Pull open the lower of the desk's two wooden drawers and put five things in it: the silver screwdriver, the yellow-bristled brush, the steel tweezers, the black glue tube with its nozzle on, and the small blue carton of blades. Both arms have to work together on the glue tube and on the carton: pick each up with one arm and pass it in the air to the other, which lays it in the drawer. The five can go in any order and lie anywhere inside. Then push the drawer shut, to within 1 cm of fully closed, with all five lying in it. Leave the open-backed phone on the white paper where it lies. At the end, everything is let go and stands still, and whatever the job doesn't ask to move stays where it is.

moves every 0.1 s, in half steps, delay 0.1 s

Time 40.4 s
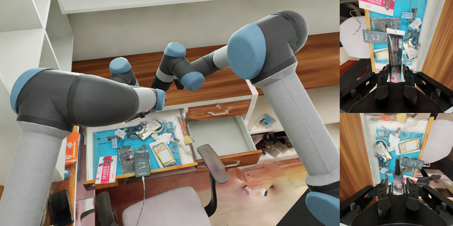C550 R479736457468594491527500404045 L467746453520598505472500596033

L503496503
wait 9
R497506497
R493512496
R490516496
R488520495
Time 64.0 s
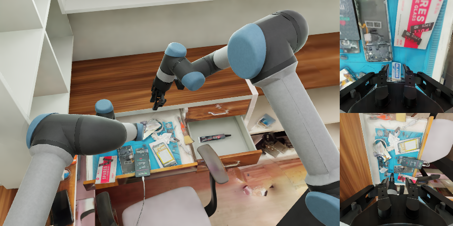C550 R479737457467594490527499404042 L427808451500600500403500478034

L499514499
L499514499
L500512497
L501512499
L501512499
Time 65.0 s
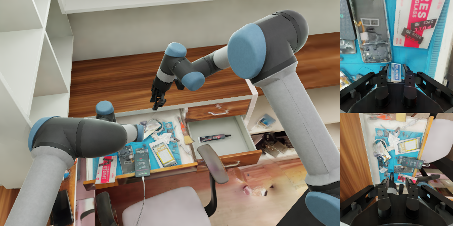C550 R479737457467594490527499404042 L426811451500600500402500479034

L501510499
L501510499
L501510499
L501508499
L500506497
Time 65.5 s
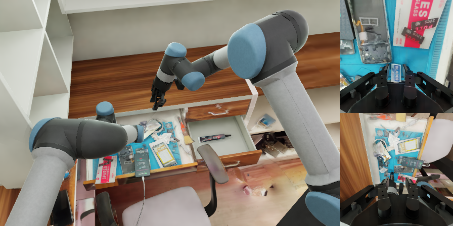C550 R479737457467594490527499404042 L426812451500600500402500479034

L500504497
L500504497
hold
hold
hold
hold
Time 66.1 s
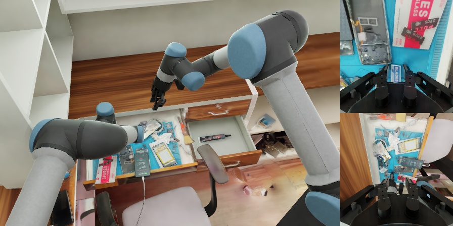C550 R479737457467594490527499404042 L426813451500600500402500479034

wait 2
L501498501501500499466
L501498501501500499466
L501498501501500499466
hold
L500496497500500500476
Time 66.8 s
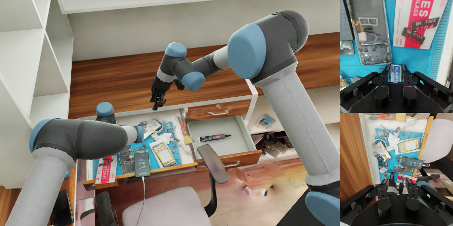C550 R479737457467594490527499404042 L426813451500600500402500479024

L500494497500500500476
L500494500500500500476
L500494500
L500494500
L500494503
L500494503
L500494503
L500494503
L500494503
L500494503
L500496503
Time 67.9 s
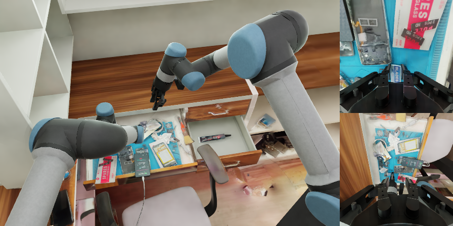C550 R479737457467594490527499404042 L426813451500600500402500479024

hold
hold
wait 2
L510456504500506500490
L520414505501514499490
L536392506504530498490
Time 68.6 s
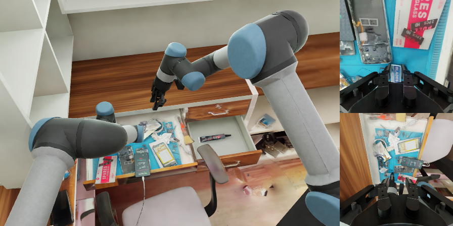C550 R479737457467594490527499404042 L426811451500600500402500480024

L548382504506544497490
L557388504507554495490
L562396503508562494490
L565402503508566494490
L565406503510568495490
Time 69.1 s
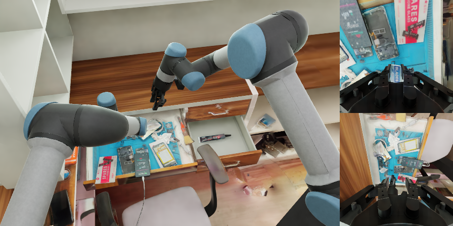C550 R479737457467594490527499404042 L432796452502600502400502499024

L565408503510568495490
L567410505510568495490
L568410503511568494490
L568410503510568493490
L567410502510568493490
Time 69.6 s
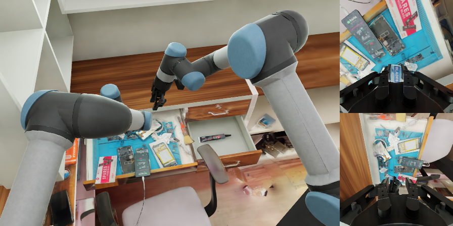C550 R479737457467594490527499404042 L443780452506600506407504537024

L567410502508568494490
L567410502510568495490
L567410502510568495490
L567410502510568495490
L567410502508568494490
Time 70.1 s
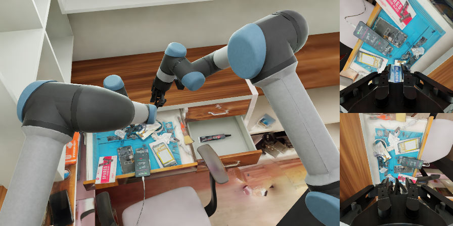C550 R479737457467594490527499404042 L452767453512599507426504567024

L567410502508568494490
L567410502508568494490
L567410502508568494490
L566410499508568494490
L551432498507552495490
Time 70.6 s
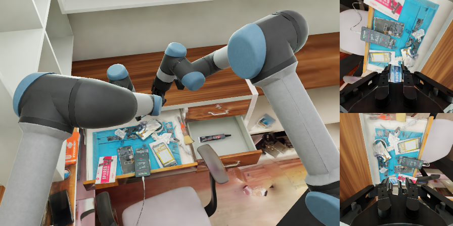C550 R479737457467594490527499404042 L462753453517598507454502589024

L535454497506536497490
L521474498504520498490
L511488500501510499490
L507496498
L504498498
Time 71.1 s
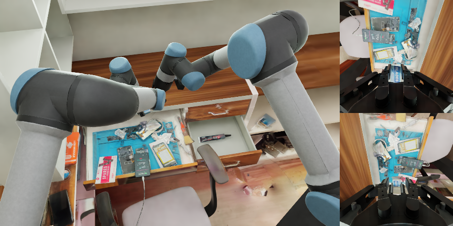C550 R479737457467594490527499404042 L467746453520598506472500596024

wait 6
R494506497
R491512497
R488516495
R486520495
R487522493
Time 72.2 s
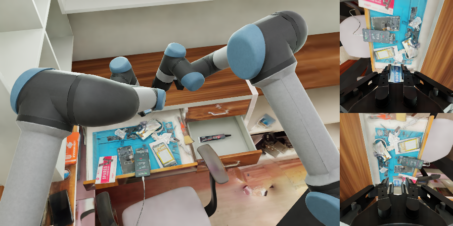C550 R479737457467594490527500404042 L467746453520598506472500596024

R487522493
R487522493
R488520495
R488520495
R490518496
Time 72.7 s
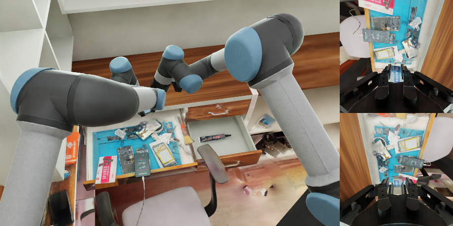C550 R477739456467594490527500404042 L467746453520598506472500596024

R493518496
R493516496
R493516496
R494514497
R494514497501500499500
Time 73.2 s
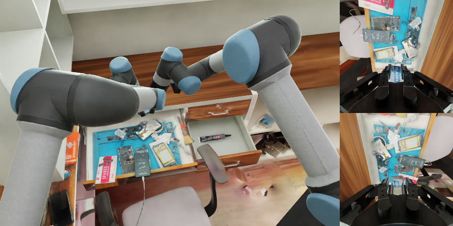C550 R475741456467594490527500404042 L467746453520598506472500596024

R496514496
R496514496
R496514496
R496512496
R496512496
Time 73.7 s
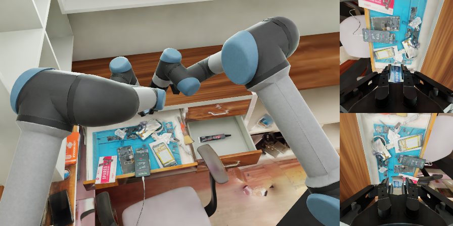C550 R475742456467594491527500404042 L467746453520598506472500596024

R494512497
R494512497
R494514497
R497512497
R497510497
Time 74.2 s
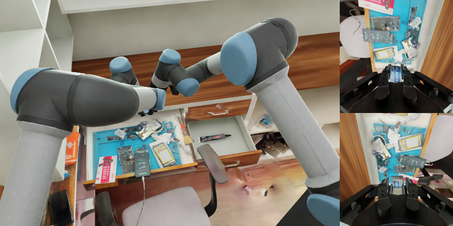C550 R474743455467594491527500404042 L467746453520598506472500596024

R500508497
R500508497
R500506497
R501506499
R501506499
R500504500
hold
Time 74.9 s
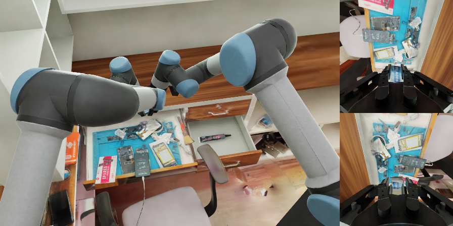C550 R474744455467594491527500404042 L467746453520598506472500596024

hold
hold
hold
R500498500500498500460
R500498500500498500460
R500498500500500500460
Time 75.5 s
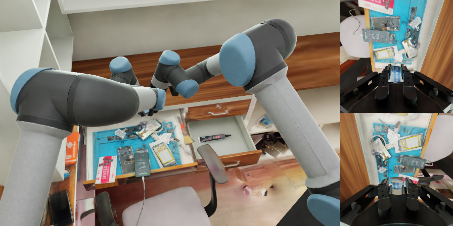C550 R474744455467594491528500404042 L467746453520598506472500596024

hold
R500498500500500500468
R500498500500500500476
R500498500500500500476
R500498500500500500476
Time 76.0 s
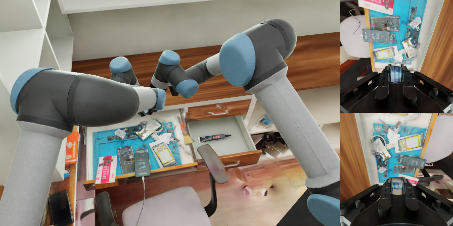C550 R474744455468594491528500404024 L467746453520598506472500596024

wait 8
L500500500500500500518
L500500500500500500518
L500500500500500500518
L500500500500500500518
L500500500500500500516
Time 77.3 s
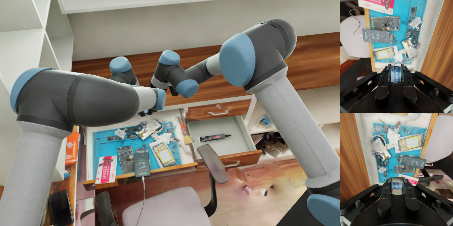C550 R474744455468594491528500404024 L467746453520598506472500596026

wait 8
L483464492
L464426483
L438400467
L415384454
L428408460
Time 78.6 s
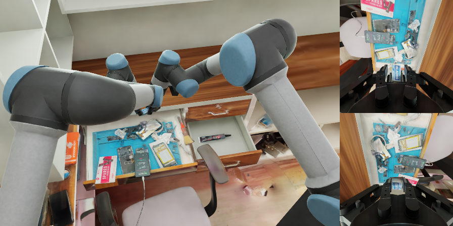C550 R474744455468594491528500404024 L464739452520598506472500596042

L446436469
L470462480
L484480488
L491488492
L497494494
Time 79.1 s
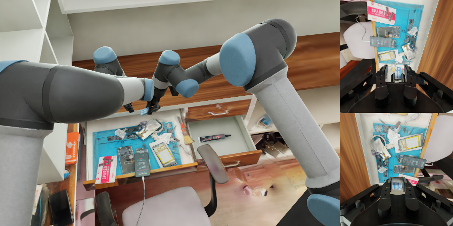C550 R474744455468594491528500404024 L456730448520598506472500596042

hold
hold
hold
L503504503
L503502503
L503502503
L503502503
L501504501
L503504500
L501504499
L501504499
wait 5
R520524516
R577582558501502499490
R664664608503506497490
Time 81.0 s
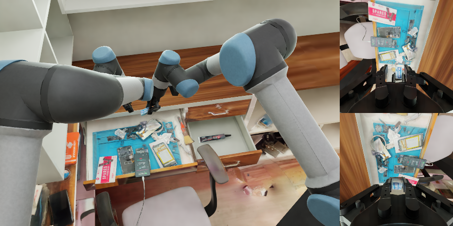C550 R474745456467594491528500404024 L456729447520598506472500596042

R655656600501506496490
R735722623503508494490
R689676588501506496490
R645634561
R706680563498506496490
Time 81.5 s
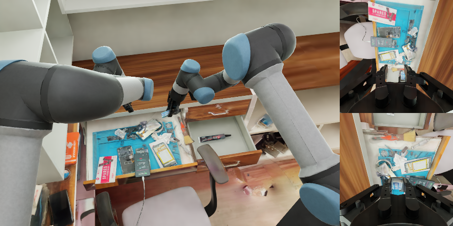C550 R499769471469595493525501403024 L456729447520598506472500596042

R666644545498504496490
R744704543498508496490
R695664528498506496490
R740696512498508496490
R683648503500506497490
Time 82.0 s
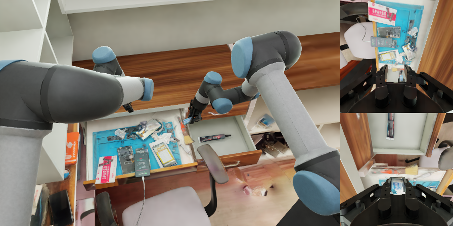C550 R527793479470595494522501402024 L456729447520598506472500596042

R695656487500506497490
R665630481
R622596480
R580564484
R545538487
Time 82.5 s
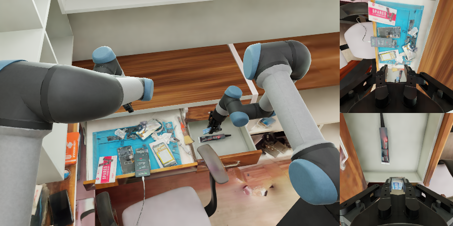C550 R552812479471596495520501402024 L456729447520598506472500596042

R524522492
R514514494
R508510494
R507508495
R503504497
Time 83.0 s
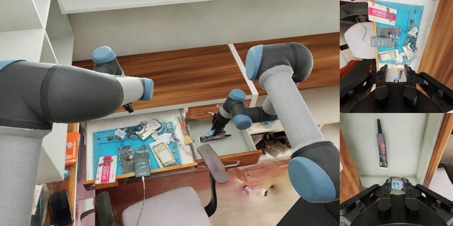C550 R557816478471596495519500402025 L456729447520598506472500596042

hold
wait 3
R496518502
R487570505
R479634502
R470690494
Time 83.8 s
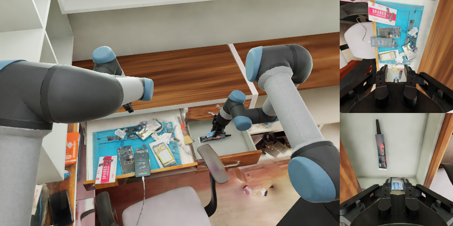C550 R557820477471596495519500402025 L456729447520598506472500596042

R468712484
R472688477
R481636479
R488584483
R493544490
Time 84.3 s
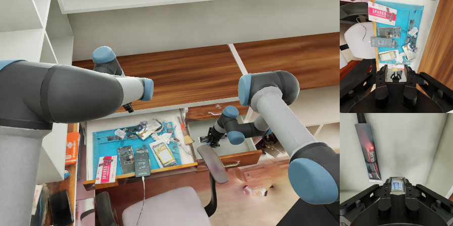C550 R554846476471596495519500402025 L456729447520598506472500596042

R494520495
R496508499
R496504499
hold
hold
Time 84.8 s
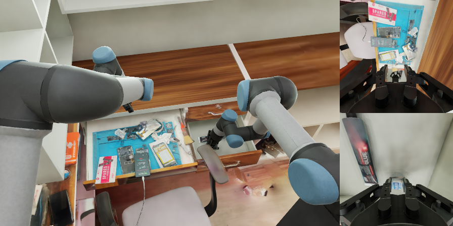C550 R553850475471596495519500402025 L456729447520598506472500596042

hold
hold
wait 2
R501498501500500500514
R501498501500500500509
R501498501500500500509
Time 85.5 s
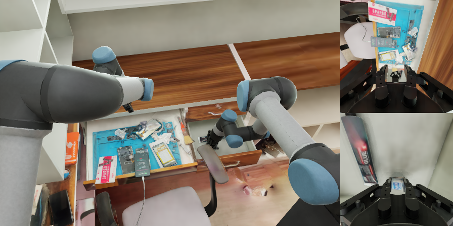C550 R553851475471596495519500402025 L456729447520598506472500596042

R501498501500500500509
R500498503500500500509
hold
R500498503
R500498503
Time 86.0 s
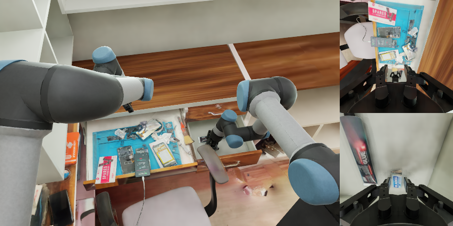C550 R553851475471596494519500402034 L456729447520598506472500596042

R500498503
R500498503
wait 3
R500452500
R500404500
R494360500499506499500
R490332499499512499500
R477336498497528494500
R466348496495542493500
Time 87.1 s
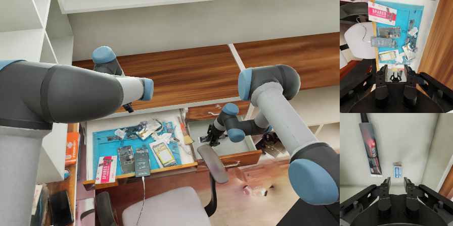C550 R553839475471596494518500402034 L456729447520598506472500596042

R456376495494552489500
R450400495492560488500
R446422494492564488500
R445436495492564488500
R445446495492566488500
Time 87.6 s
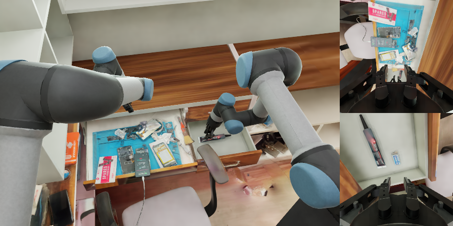C550 R547819475475597498494497400034 L456729447520598506472500596042

R443454496492566488500
R443458494492566488500
R443462494492566488500
R443462494492566488500
R442464495492566488500
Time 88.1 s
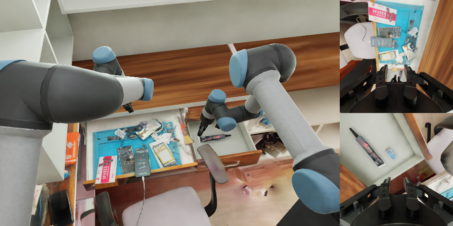C550 R539811475482598502460494408034 L456729447520598506472500596042

R442464495492566488500
R442464495492566488500
R443462496494566486500
R443462496494566486500
R443462496494566486500
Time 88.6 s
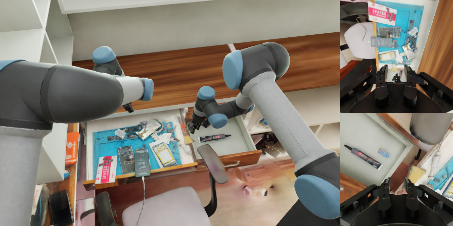C550 R530805474490599503429495430034 L456729447520598506472500596042

R442462495492566488500
R442462495492566488500
R442462495492566488500
R455472496494550489500
R469480498495534493500
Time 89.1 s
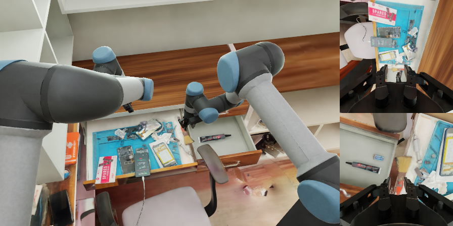C550 R523800473497600501410498456034 L456729447520598506472500596042

R480488498498520496500
R489494500500510497500
R493496499
R494498500
R496498499
